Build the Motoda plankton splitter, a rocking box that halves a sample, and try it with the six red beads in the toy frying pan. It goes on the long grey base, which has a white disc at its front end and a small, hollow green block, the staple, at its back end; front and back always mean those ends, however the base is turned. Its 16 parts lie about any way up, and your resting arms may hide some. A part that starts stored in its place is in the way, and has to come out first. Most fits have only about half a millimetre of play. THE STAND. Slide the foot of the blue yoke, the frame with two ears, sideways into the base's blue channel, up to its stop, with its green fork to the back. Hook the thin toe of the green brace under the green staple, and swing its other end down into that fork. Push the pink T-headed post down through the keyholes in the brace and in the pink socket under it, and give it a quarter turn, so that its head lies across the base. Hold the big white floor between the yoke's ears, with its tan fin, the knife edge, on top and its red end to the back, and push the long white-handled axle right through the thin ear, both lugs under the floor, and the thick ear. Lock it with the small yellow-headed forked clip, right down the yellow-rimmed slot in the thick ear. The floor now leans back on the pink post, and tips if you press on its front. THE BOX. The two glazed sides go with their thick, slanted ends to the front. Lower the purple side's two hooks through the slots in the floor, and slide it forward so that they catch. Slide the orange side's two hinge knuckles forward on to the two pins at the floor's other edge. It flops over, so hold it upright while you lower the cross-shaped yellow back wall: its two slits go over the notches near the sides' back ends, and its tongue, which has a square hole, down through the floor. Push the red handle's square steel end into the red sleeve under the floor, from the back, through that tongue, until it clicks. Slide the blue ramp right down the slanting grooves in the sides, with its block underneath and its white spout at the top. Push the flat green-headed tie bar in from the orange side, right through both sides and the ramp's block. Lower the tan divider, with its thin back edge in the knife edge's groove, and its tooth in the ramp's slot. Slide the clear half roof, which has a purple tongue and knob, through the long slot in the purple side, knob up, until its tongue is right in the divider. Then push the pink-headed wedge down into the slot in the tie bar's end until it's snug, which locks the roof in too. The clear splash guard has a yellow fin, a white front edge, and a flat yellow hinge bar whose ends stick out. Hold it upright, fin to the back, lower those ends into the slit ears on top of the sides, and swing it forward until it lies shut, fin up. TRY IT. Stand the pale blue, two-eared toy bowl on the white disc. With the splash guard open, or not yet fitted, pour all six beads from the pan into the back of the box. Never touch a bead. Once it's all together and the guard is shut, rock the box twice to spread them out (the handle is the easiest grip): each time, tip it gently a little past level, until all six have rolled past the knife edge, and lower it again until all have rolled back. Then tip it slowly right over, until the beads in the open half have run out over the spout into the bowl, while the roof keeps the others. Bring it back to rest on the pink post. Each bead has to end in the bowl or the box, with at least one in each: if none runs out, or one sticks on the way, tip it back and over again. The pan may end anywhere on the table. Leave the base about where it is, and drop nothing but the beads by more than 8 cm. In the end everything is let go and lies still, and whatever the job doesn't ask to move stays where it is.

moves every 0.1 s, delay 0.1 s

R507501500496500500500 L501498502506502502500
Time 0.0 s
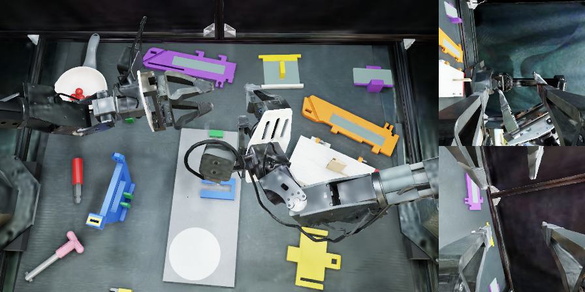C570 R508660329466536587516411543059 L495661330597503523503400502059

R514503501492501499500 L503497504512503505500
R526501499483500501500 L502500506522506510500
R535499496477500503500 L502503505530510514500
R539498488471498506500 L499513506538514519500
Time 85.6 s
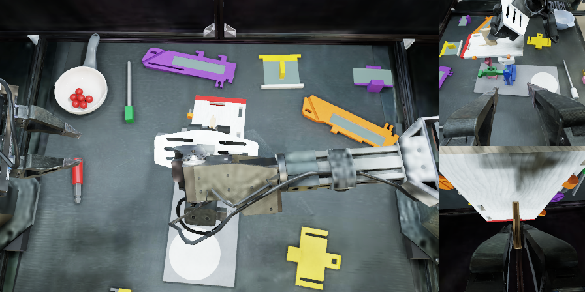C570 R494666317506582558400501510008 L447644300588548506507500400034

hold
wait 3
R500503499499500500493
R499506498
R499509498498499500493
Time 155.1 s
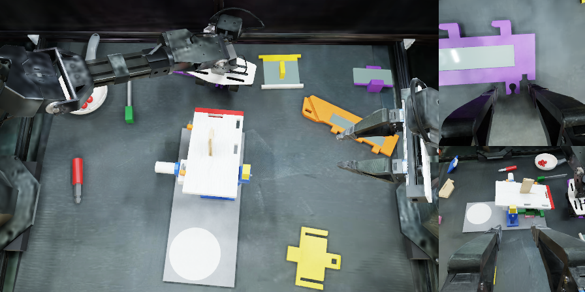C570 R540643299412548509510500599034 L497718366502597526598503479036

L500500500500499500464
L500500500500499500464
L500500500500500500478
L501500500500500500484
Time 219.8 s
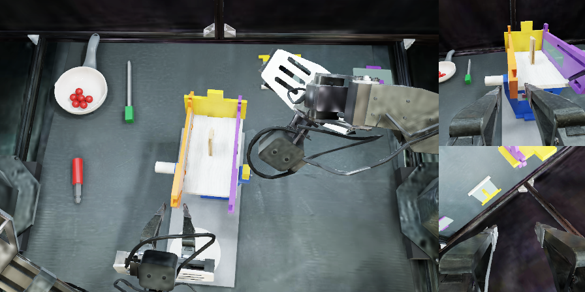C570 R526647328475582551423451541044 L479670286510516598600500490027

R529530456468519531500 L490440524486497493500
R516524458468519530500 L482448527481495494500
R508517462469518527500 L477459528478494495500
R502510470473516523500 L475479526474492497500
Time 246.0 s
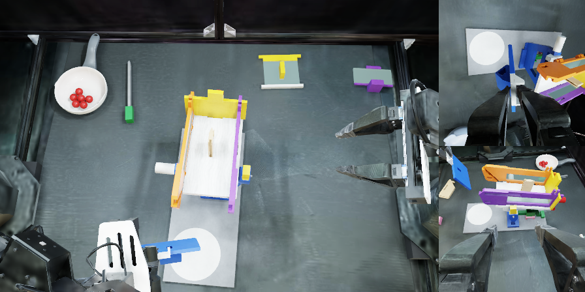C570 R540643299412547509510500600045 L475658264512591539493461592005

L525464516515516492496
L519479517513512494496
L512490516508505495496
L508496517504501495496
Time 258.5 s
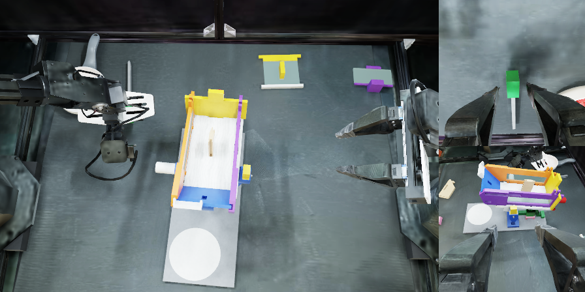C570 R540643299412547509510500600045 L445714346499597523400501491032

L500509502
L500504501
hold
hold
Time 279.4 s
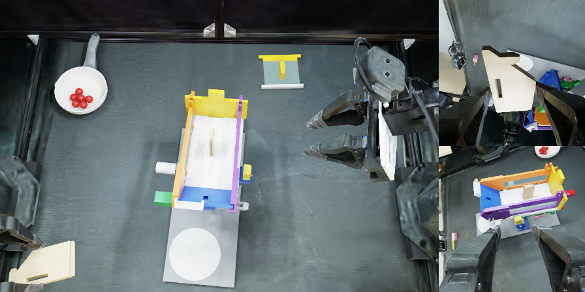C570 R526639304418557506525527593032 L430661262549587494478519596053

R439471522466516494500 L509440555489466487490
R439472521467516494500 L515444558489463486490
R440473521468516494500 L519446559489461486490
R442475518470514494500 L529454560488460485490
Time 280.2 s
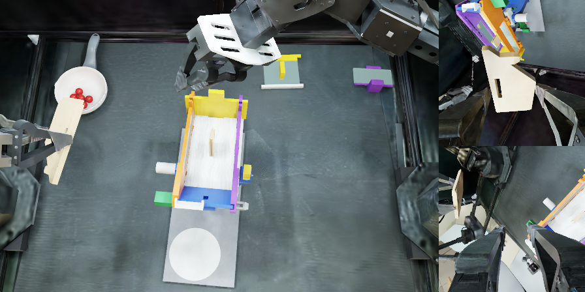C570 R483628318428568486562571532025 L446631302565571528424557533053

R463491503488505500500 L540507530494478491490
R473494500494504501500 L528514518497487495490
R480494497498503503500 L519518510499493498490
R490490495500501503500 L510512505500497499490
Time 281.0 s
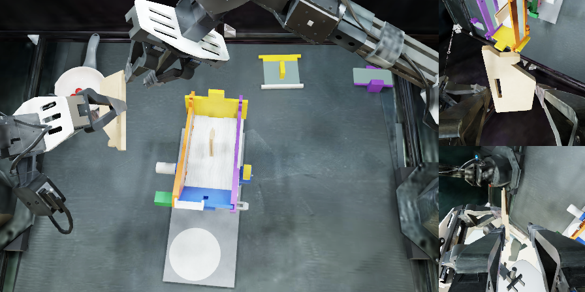C570 R468632321429568483567573515025 L459637312562568540424564508053

R503484494501499503500 L503499501
R503485494501499503500 L502499501
R503487495 L501499500
R503488497
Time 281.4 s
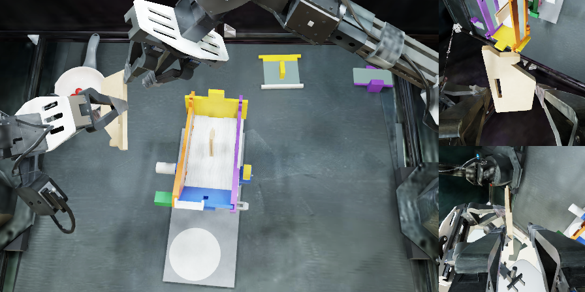C570 R467631320428568483566574515025 L459637313562568540424565508053

R503491499
R502495499
R501498501
hold
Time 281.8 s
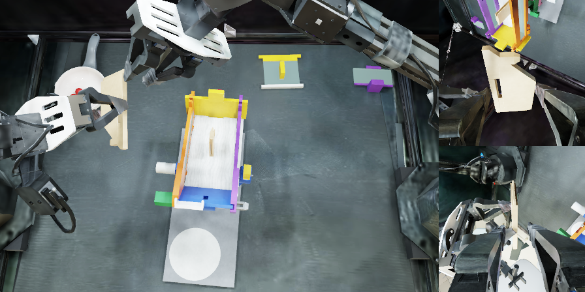C570 R468628319427566483564575516025 L459637313562567541424565508053

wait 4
R500502501
R495506499
R490510498501500499500
R486514496
R483520495
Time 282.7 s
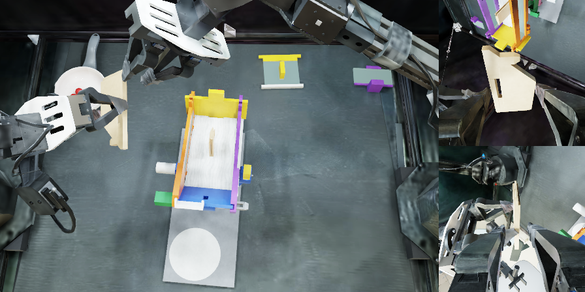C570 R467628319427566484564575517025 L459637313562567541424565508053

R483521496
R485520498
R489515500
R493511500
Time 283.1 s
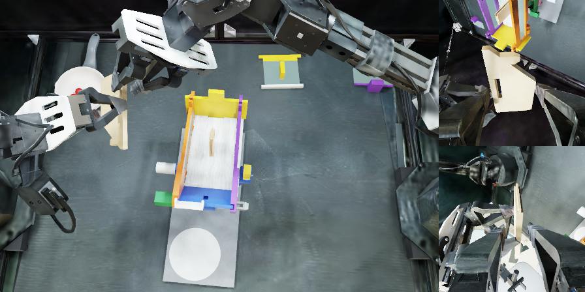C570 R463632318427566484564575517025 L459637313562567541424565508053

R496509501
R497509500
R497509500
R497508500
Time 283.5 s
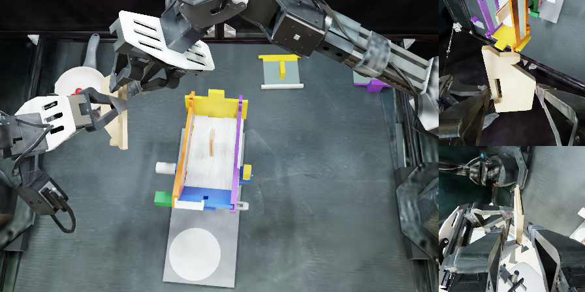C570 R462632318427566484564575517025 L459637313562567541424565508053

R497508500
R498505500
hold
hold
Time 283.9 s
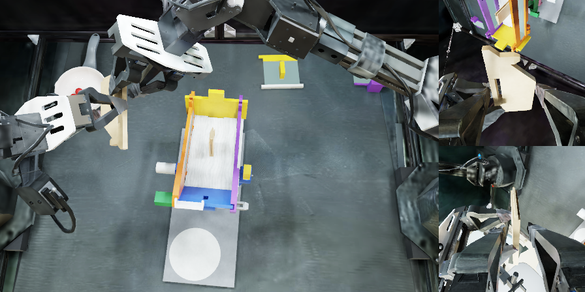C570 R462634318428567483565574517025 L459637313562567541424565508053

R500501500500500500475
R500500501500500500475
R500500501500500500488
R500500500500500500493
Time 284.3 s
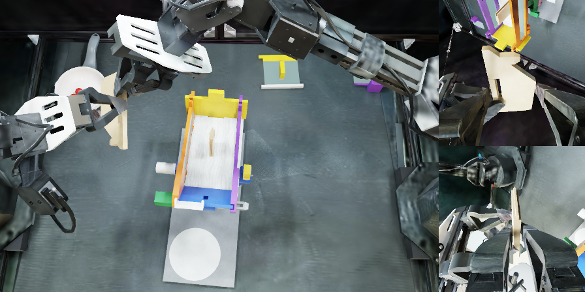C570 R461634318427567484565574517008 L459637313562567541424565508053

R500500500500500500493
R500500500500500500493
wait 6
L501499500500500500514
L500500500500500501507
L500499500500500500506
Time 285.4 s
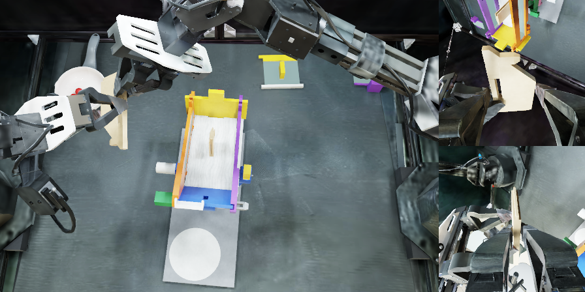C570 R461634318428567484565574517008 L459637313562567541424565507056

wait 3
L500494497500501499500
L500487494499502497500
L495483491499502497500
L490479489500502497500
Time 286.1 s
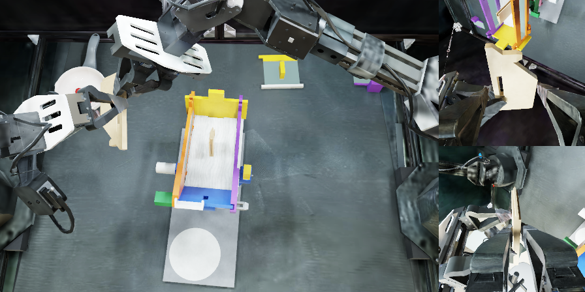C570 R461634317427567483565575516008 L459636312562568540424565507059

R508505500499501494493 L482476484496500496500
R515508497496501489493 L477477482492497496500
R527510493492503481493 L478487487485492494500
R536512491489504475493 L481499492481488493500
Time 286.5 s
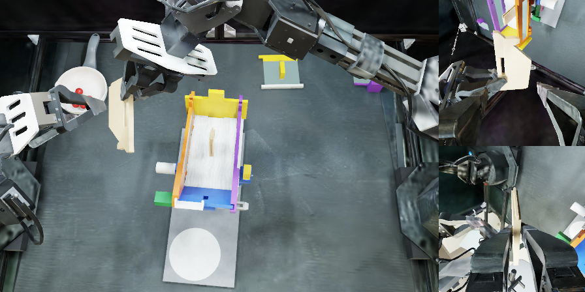C570 R465636316434573482572568513008 L453629307564567537427568501059

R547517492486506467493 L486507494473484489500
R555522495484507461493 L489513493467482487500
R554523494484507462493 L492517493461479484500
R551523494485506464493 L493520493458477483500
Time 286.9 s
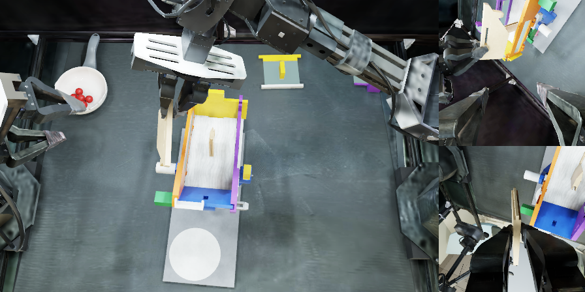C570 R481643312466589471594535497008 L448629304568569526441572463059

R538522493489504473493 L495522494457477482500
R528521492491503480493 L497524494457477482500
R514520491495501489493 L498524495458478482500
R506517489499499495493 L498524495459479483500
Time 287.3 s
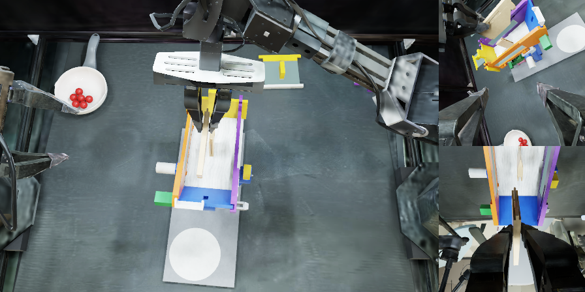C570 R493651309492591460599504490008 L446635302578562512474548416059

R502508491 L499521497465482485500
R502500492 L500520499470484488500
R503494494 L500516499479489491500
R504492497 L500513499485492494500
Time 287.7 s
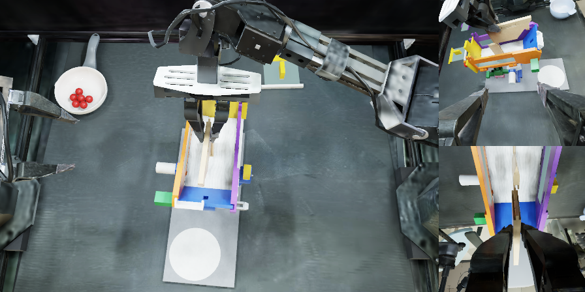C570 R493656308496592460599500490008 L446641300586550506501511401059

R504492496 L500509500492496497500
R504492496 L501507501497498500500
R503494497 L501506501
R502496497 L501506501
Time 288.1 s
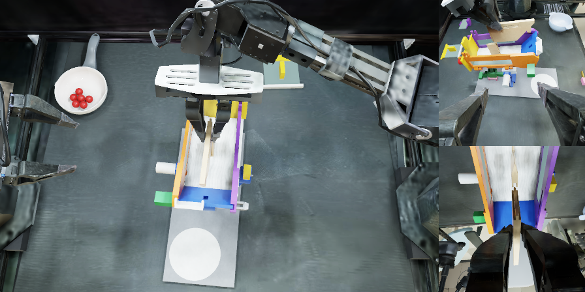C570 R493655307495592460600501490008 L446642300588547506506501400059

R501498498 L501506501
R501498499 L501506500
L501505500
L500504500
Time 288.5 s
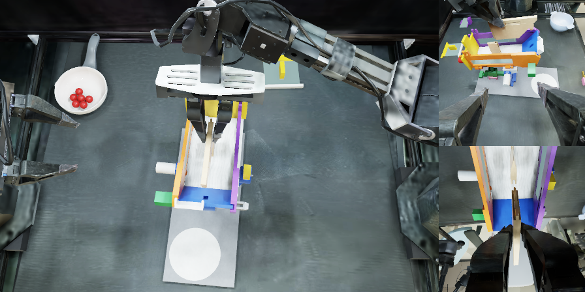C570 R494654307495592460600501491008 L446643300588547506507500400059

hold
hold
hold
hold
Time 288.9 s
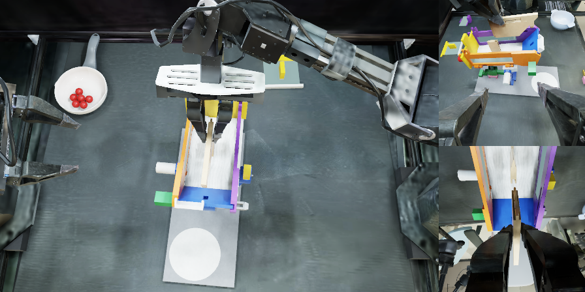C570 R494654307495592460600501491008 L446644300588548506507500400059

R499503500
R499506500
R499508500500500499493
R499508500
R499506500
R498504499
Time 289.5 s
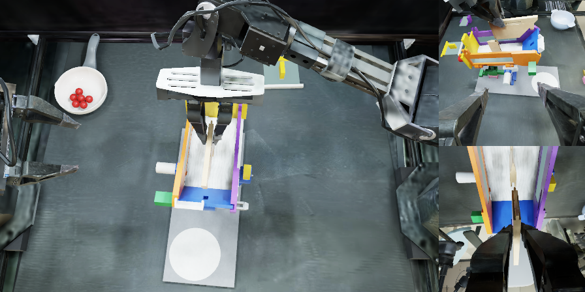C570 R494656307496591460600500491008 L446644300588548506507501400059

R498503499
R499503500
R499503500
R499502500
R499502500
hold
R499503500
R499504499
R499506499
R499507499
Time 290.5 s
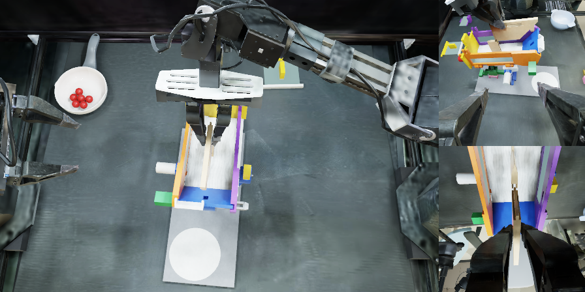C570 R493657307496592460600501491008 L446644300588548506507501400059

R500508500
R500508499
R500504499
hold
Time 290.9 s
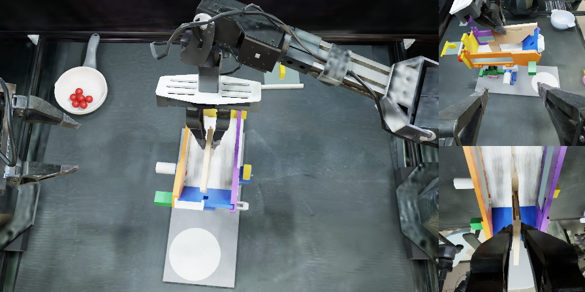C570 R493660306497591460600500491008 L446644300588548506507501400059

R500498500
R500498500
R500497500
R500498500
R500498499
hold
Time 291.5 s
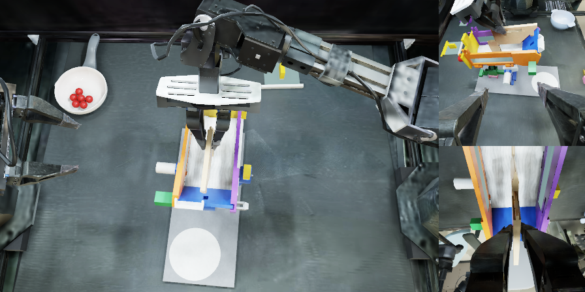C570 R493660306496592460600500491008 L446644300588548506507501400059

hold
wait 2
R500506499
R500512498
R500517498
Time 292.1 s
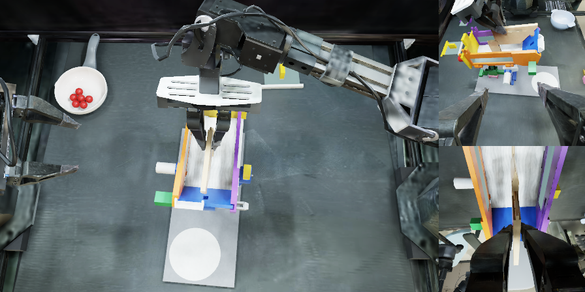C570 R493661306496592460600500491008 L446644300588548506507501400059

R500519499
R500516499
R500513499
R499511500
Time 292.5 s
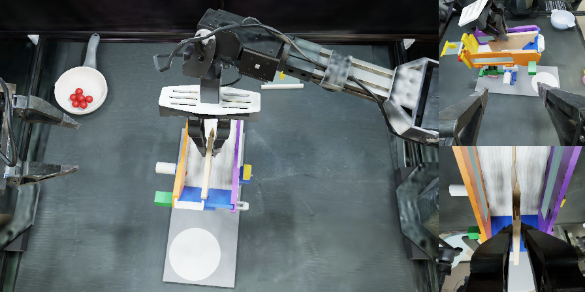C570 R493667305496591460600501491008 L446644300588548506507501400059

R500510499
R499512499
R499514499
R500514499
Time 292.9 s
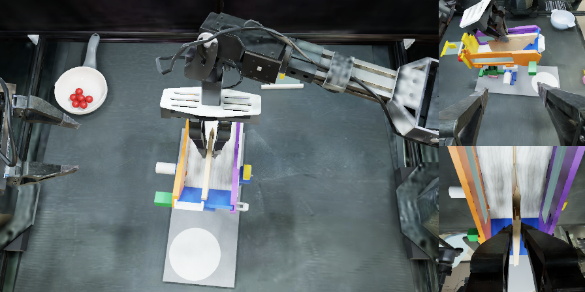C570 R493668305495592460600502490008 L446644300588548506507501400059

R500513498
R500509500
R500507499
R500506500
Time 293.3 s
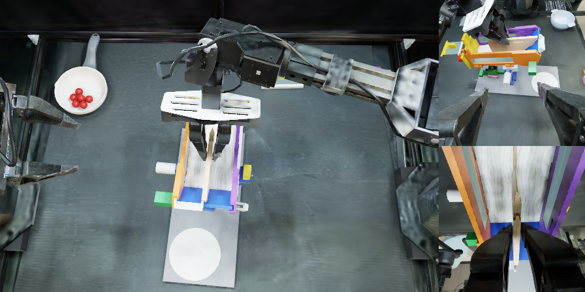C570 R493670305495592460600502490008 L446644300588548506507501400059

R500504500
R500504501
R500503501
R499503501
R499504501
R499504501
R499504501
R499503501
R499502501
R499502501
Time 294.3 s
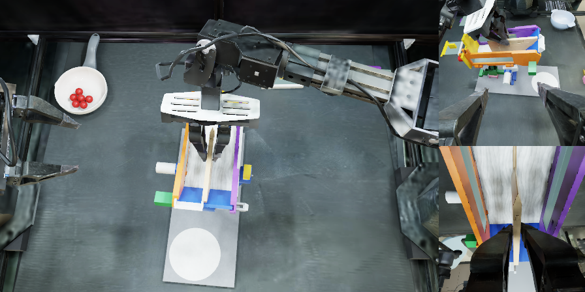C570 R493670305496592460600501491008 L446644300588548506507501400059

hold
R500501501500501500518
R500501501500501500518
R500501501500501500513
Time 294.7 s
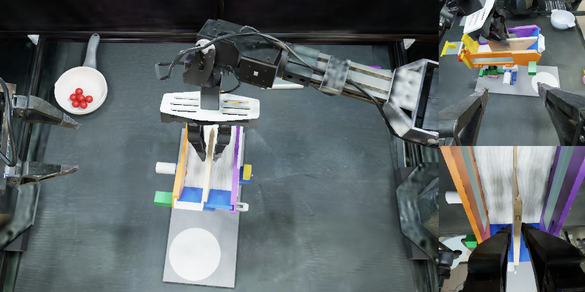C570 R493671305496592460600501491016 L446644300588548506507501400059

hold
hold
hold
hold
R500499505500502500500
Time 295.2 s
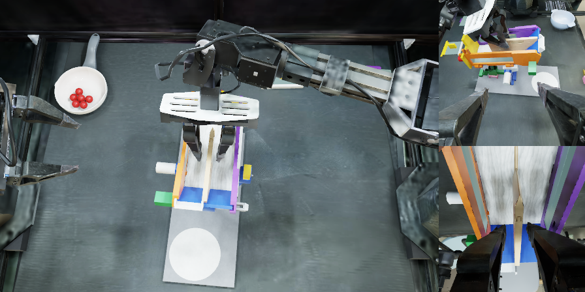C570 R493671305496592460600501491024 L446644300588548506507501400059

R498497510500504500500
R499490512500503500500
R499482514
R500475515
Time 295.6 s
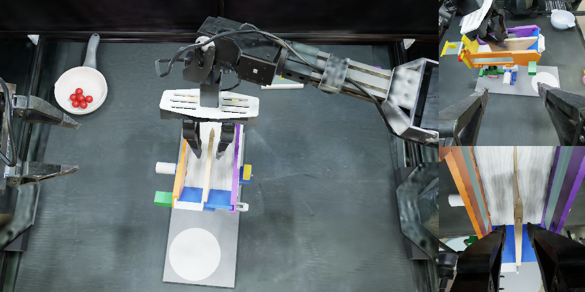C570 R493670306495592460599500489024 L446644300588548506507501400059

R501471515
R509476515500502500500
R517482516501504498500
R529482525501506498500
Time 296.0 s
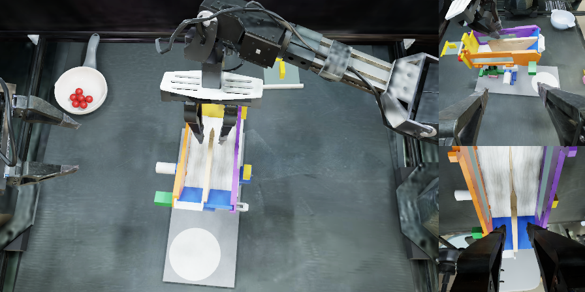C570 R495663310496591460599498488024 L446644300588548506507501400059

R540479532502506498500
R552487542501505498500
R559498547500503497500
R562511546498498497500
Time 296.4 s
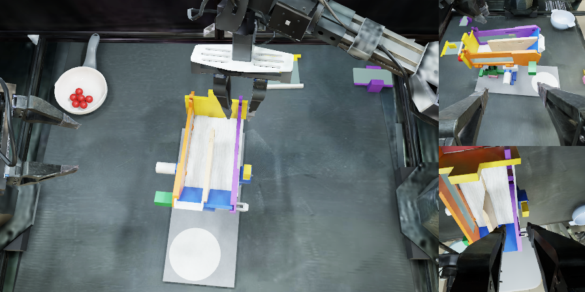C570 R508660321498592460598494482024 L446644300588548506507501400059

R561520544498495498500
R562526537497491498521
R564529533496490497521
R566529530495489497512
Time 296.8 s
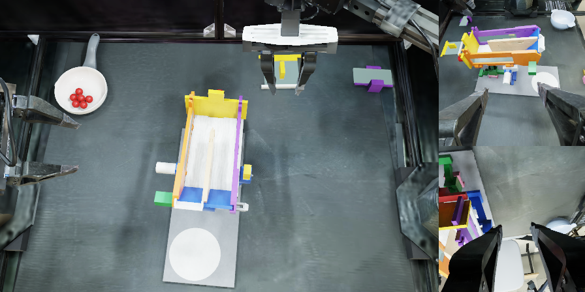C570 R530669336505590456599490491038 L446644300588548506507501400059

R568528528495490497500
R567528528498492500500
R566529530500494501500
R560533536505500505500
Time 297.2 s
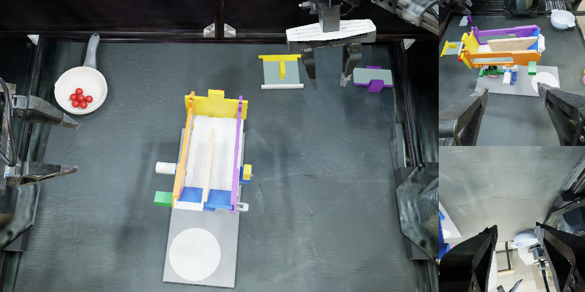C570 R553681345512587452599489505044 L446644300588548506507501400059

R555536541509504508500
R552537543512508508500
R550536543512510508500
R548530533509510505500
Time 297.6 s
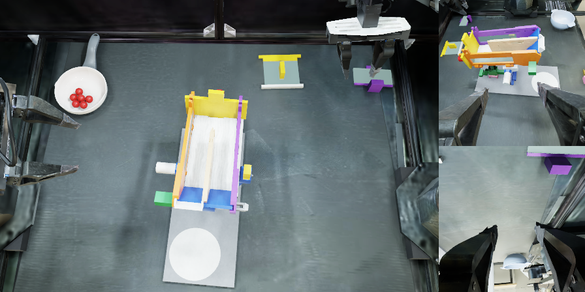C570 R572694359503592460600497500044 L446644300588548506507501400059

R547525525506509502500
R539519513503506499500
R532514507501504498500
R514513499499500499500
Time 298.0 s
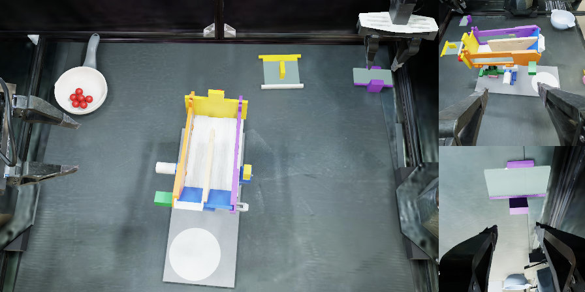C570 R587701367496595468599500489044 L446644300588548506507501400059

R499514495498497501500
R496510495499497501500
R497506496
R498503497
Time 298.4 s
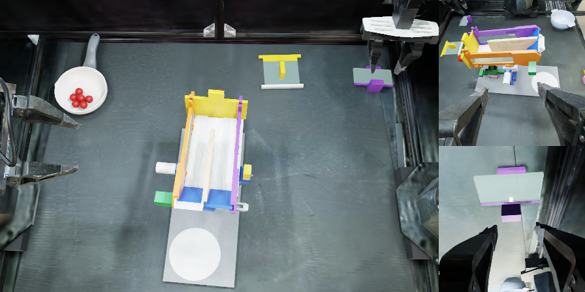C570 R589705367497595468600500490044 L446644300588548506507501400059

R498503497
R498502498
R499502499
hold
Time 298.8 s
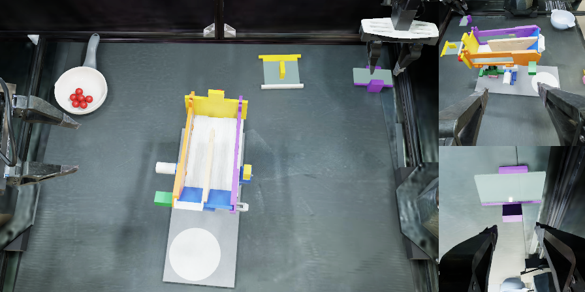C570 R588705366497595468600500491044 L446644300588548506507501400059

hold
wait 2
R498506498499499500500
R497512496499499501500
R496517494
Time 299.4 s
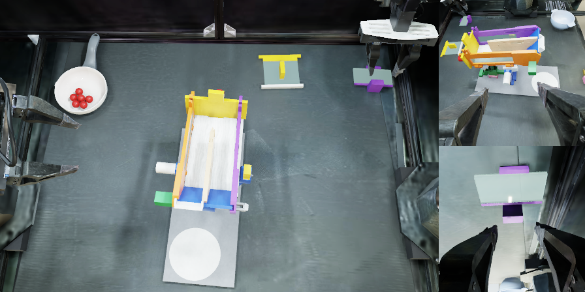C570 R588706366497594467600500492044 L446644300588548506507501400059

R497518494
R499516495
R500515495
R500509497
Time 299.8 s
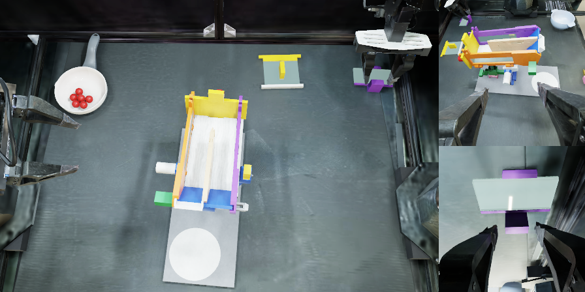C570 R587712364496594467600501492044 L446644300588548506507501400059

R500504499
hold
hold
hold
R500500500499499500460
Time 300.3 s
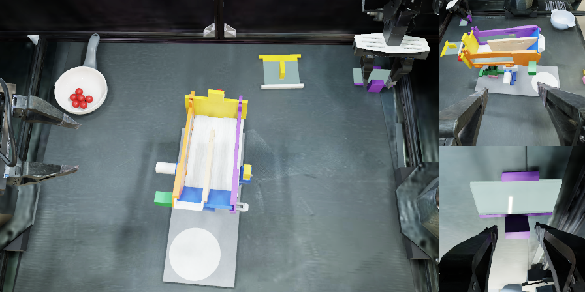C570 R587714363496594467600501492044 L446644300588548506507501400059

R500500500500499500460
R500499500500500500470
R500499500500500500473
R500499500500500500473
